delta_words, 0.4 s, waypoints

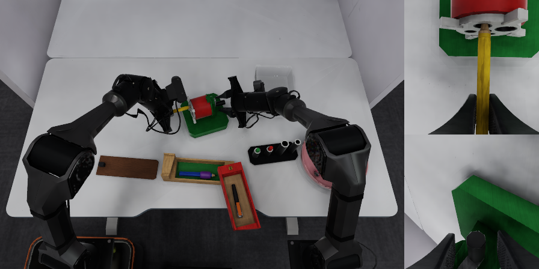R 64 809 476, -65 66 37, 23 64 -73, 37. L -104 776 422, 24 95 21, 31 13 -94, 10. Camera 876, 0 91 41, 100 0 0

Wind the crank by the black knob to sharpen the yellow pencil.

R right 0 tipaway 0 open 1 L right 16 down 1 away 2 tipright 1 close 10
